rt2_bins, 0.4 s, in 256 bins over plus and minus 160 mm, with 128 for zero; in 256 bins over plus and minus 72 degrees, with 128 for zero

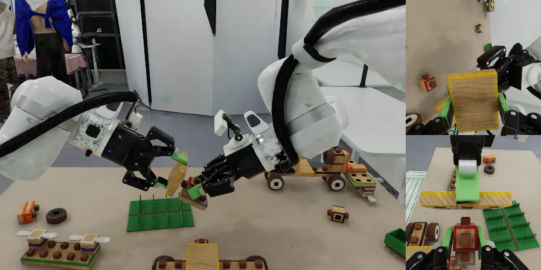R 468 -9 167, 0 87 -50, 100 -1 0, 32. L 470 27 202, 2 -87 -49, 0 -49 87, 64. Camera -138 -20 528, 93 -1 -36, -1 -100 0

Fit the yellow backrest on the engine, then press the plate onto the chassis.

0 129 128 128 128 128 128 254 127 126 127 128 128 128 182
